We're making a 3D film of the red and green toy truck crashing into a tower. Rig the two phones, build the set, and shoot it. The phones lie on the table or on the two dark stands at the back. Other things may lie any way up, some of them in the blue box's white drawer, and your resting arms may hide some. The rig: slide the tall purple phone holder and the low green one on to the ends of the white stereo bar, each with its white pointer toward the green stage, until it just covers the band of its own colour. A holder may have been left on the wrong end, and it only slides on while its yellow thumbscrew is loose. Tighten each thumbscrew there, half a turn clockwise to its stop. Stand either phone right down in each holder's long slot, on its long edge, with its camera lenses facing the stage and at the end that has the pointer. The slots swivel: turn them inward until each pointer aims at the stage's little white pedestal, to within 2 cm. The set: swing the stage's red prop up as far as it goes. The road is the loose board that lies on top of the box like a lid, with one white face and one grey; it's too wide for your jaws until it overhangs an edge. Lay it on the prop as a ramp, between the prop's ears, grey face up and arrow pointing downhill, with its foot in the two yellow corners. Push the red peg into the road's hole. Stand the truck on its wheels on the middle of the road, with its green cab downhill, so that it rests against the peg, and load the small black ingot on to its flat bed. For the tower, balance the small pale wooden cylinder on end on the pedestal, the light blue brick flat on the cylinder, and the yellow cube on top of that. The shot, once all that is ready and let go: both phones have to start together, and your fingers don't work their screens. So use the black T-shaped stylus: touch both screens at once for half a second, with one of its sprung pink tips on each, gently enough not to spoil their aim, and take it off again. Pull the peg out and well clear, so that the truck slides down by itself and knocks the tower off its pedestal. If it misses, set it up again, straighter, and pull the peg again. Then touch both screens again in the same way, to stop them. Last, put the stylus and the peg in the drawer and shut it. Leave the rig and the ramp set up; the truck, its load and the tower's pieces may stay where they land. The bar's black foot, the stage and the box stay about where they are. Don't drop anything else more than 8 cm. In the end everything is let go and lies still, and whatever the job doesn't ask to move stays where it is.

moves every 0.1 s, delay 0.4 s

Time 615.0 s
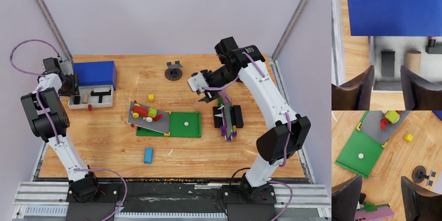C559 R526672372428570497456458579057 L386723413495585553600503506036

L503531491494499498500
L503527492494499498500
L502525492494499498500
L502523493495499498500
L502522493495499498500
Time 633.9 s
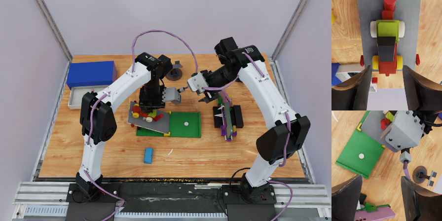C559 R526673372429570497456459580057 L477702379497600499493499400042

L506497502
L506497502
L505498502
L504499500
L503500499
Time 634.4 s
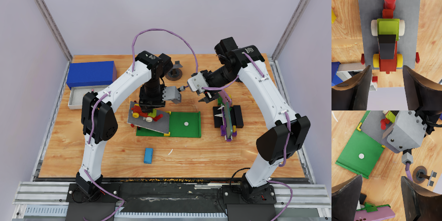C559 R526673372429570497456459580057 L477701379497600499493499400042

L503500498
L503500498
L502500498
L502500499
L502500499
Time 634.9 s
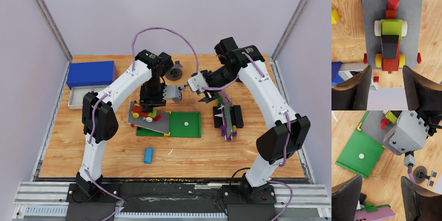C559 R526673372429570497456459580057 L477701379498600500494500400042

L502500499
hold
hold
hold
hold
hold
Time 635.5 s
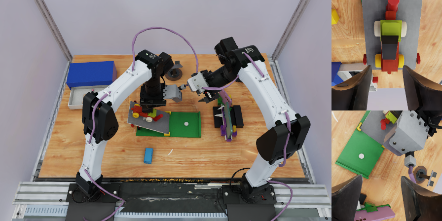C559 R526673372429570497456459580057 L478701379498600499494499400042

L507500503501501491500
L514501506501502483500
L514500506501502476500
L510496507502502472500
L505489507503501470500
L504485508504501468500
L504488506504502469500
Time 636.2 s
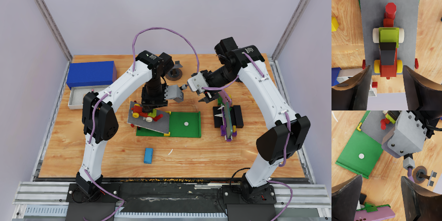C559 R526673372429570497456459580057 L482703378507600496493497400042

L503491505503502471500
L501495505503501475500
L500497505503501478500
L501500504504501483500
L502502503504501487500
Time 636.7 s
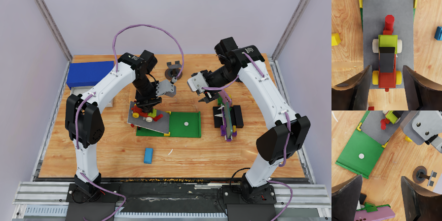C559 R526673372429570497456459580057 L480702378537593495496496400042

L504503503505502491500
L504503503505502493500
L502500503505502494500
L501500502505501495500
L501501501504501496500
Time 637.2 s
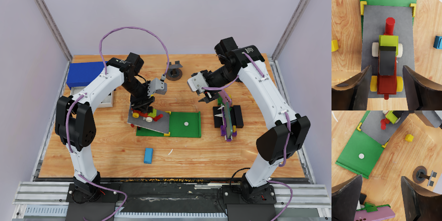C559 R526673372429570497456459580057 L479706378551586494498495400042

L500500500504501496500
L500499500503501496500
L500500499503501497500
L500498499503501497500
L500498499503501497500
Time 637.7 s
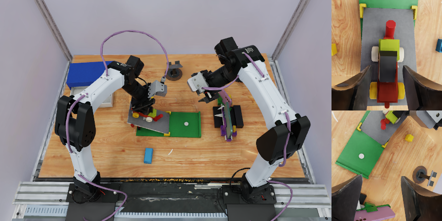C559 R526673372429570497456459580057 L479708378552586494498495400042

L500497499503501496500
L500497500503501496500
L500496499503501497500
L501495500503501496500
L500495500503501497500
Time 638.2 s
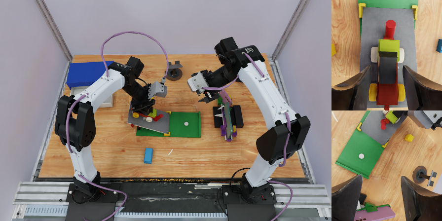C559 R526673372429570497456459580057 L479709378552585494498495400043

L500495501503501497500
L500497502
hold
L499502501
L499502500
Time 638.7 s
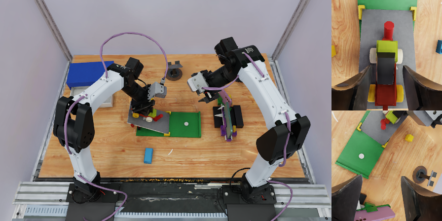C559 R526673372429570497456459580057 L480708378554584496497497400043

L499502499
hold
hold
hold
hold
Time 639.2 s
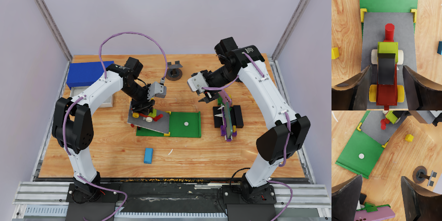C559 R526673372429570497456459580057 L480707378555584496496498400043

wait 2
L499501500499500501460
L499501500499500501460
L499501500499500501472
L499501500499500501475
L499501500499500501475
L500501500499500501475
L497499498499499504490
L494497496499499507490
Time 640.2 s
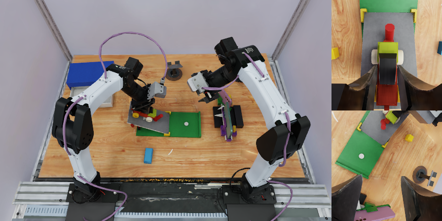C559 R526673372429570497456459580057 L480707378555584496496498400026

L490494496499499512490
L488492498500498515490
L489493499502499519490
L491494499502499521490
L492494500503499523490
L491494502503499524490
L490496503504498525490
L489497503504498525490
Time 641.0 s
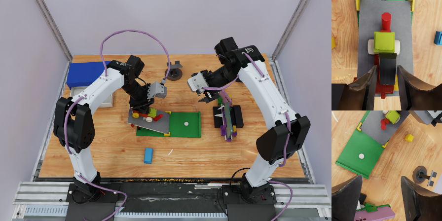C559 R526673372429570497456459580057 L477705377540592495495497400026

L490498503504498524490
L491498504505498523490
L493499505505499520490
L494501505505499518490
L495501504505499514490
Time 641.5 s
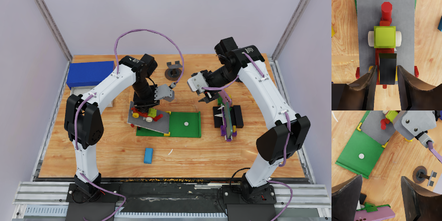C559 R526673372429570497456459580057 L476705377518598496494497400026

L496500504504499511490
L497497503504499508490
L498495503504499506490
L499495503504499504490
L499495502504499504490
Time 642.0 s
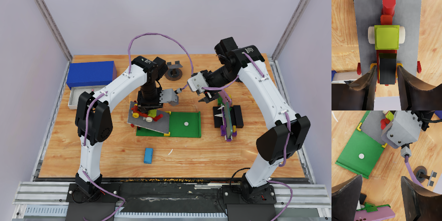C559 R526673372429570497456459580057 L475708378501600497494497400026

L500495502504499503490
L500495502503499503490
L500497502
L499498502
hold
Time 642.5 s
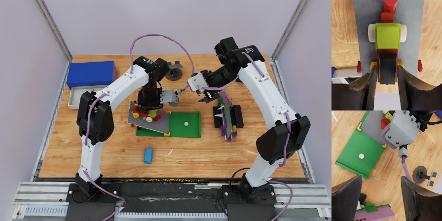C559 R526673372429570497456459580057 L475707378497600499494499400026

L499502499
hold
hold
hold
hold
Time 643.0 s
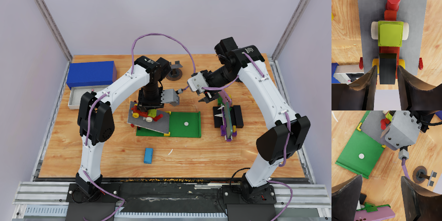C559 R526673372429570497456459580057 L475706379496600501495501400026

L501503500500501499490
L503505501501501499490
L503507500
L502509499
L501509498
L500507498500501499490
L500504500
L500502500
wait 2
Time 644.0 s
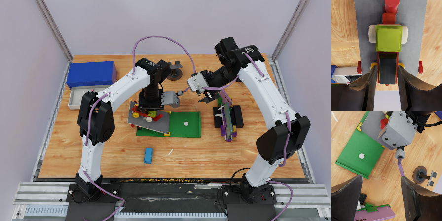C559 R526673372429570497456459580057 L475709378495600500495500400026

hold
hold
L500500500501501499518
L500500500500501500518
L500500500500501500517
hold
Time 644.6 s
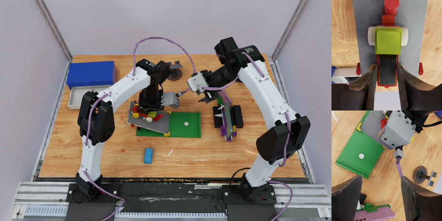C559 R526673372429570497456459580057 L475709378496600501495500400026

hold
hold
hold
L499496498499500500500
L498493495498500501500
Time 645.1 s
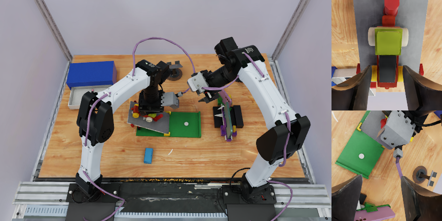C559 R526673372429570497456459580057 L475710378496600501494500400042

L498489495
L499486495
L502482497499500501500
L503479498
L505478499
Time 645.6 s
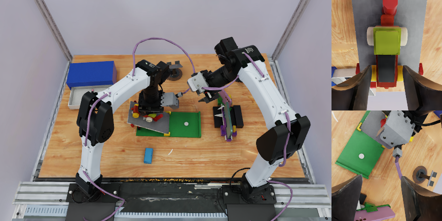C559 R526673372429570497456459580057 L474710377495600499494499400042

L506481500500500500500
L506486501500499500500
L506492502500499500500
L505498501
L504502500
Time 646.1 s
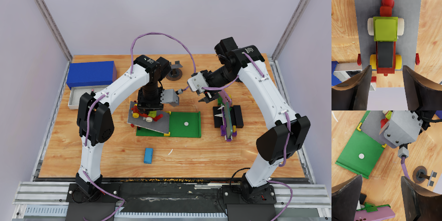C559 R526673372429570497456459580057 L475702377496600501493501400042

L504503500
L504503500
L504503501
L504503501
L504503501
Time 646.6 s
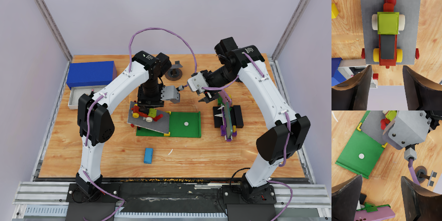C559 R526673372429570497456459580057 L475699378497600502493502400042

L502502500
hold
hold
hold
hold
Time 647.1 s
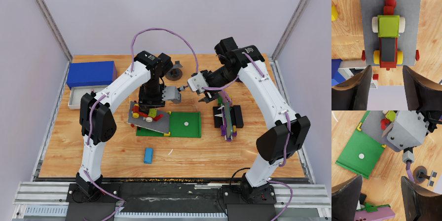C559 R526673372429570497456459580057 L476700378496600501493501400042

hold
L490495502500499499500
L481491503500498499500
L470485507501495498500
L462480508501494497500
L455474511503492495500
L455471511504492493500
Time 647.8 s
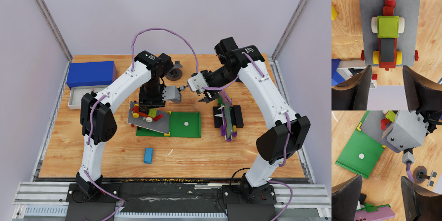C559 R526673372429570497456459580057 L476700378496600501494500400042

L464474508504494493500
L466477510505493493540
L466479513506491492540
L465478517507490491528
L463478521509488490500
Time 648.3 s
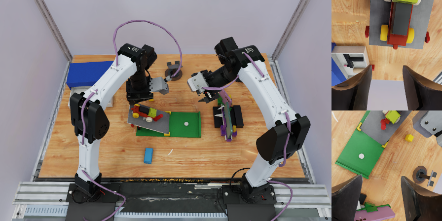C559 R526673372429570497456459580057 L459693384498600503510503401048

L461478524511486490500
L467481522511487490500
L469484525513486490500
L469485528515484489500
L474486526514486490500
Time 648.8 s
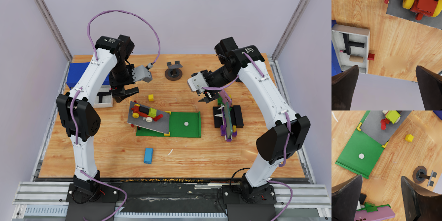C559 R526673372429570497456459580057 L444690390503600507528506404082

L473489527514484489500
L470492527515482489500
L477492523513485490500
L474496523513483490500
L472498523513482490500
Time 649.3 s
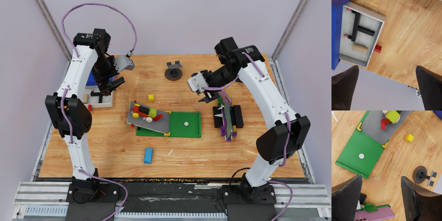C559 R526673372429570497456459580057 L432689398508598517546511412082

L467501524514479489500
L462501525516477488500
L458499525517476488500
L458496525519476488500
L459494525521477489500
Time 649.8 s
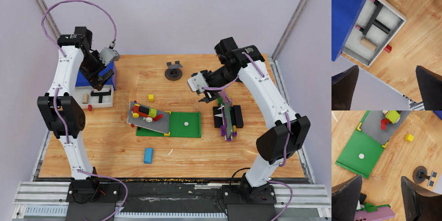C559 R526673372429570497456459580057 L419692404511595528567514427082

L459493524521477489500
L459492524523477490500
L459491525524477491500
L463494523526477492500
L467493523527477493500
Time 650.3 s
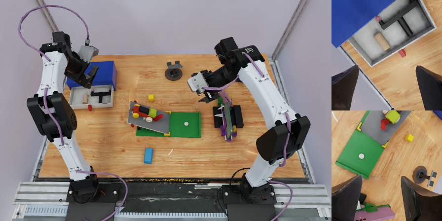C559 R526673372429570497456459580057 L402697409509590543588513454082

L476500519528477493500
L482505517528477493500
L493511511524481494500
L500512508520485495500
L502510506516488497500
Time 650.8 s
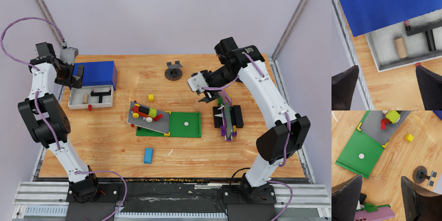C559 R526673372429570497456459580057 L390704411501581559598509485082

L502504506514490499500
L504500505512493501500
L505497504510495502500
L504496502509497502500
L503496502508497502500
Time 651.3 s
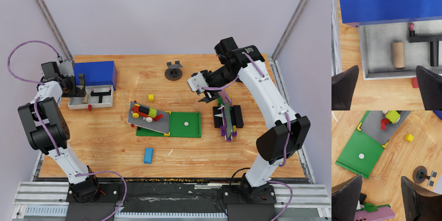C559 R526673372428570497456459580057 L392717408498577564600501501082

L501495502508498502500
L501495502507498502500
L501493502507499502500
L501493502507499502500
L501494502507499503500
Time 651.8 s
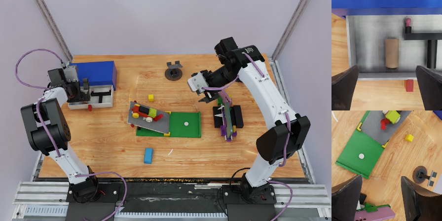C559 R526673372428570497456459580057 L395722406497576565600499505082

L501494502507499503500
L500491503507499503500
L498488505507499503500
L497487506507499503500
L497487506507499503500
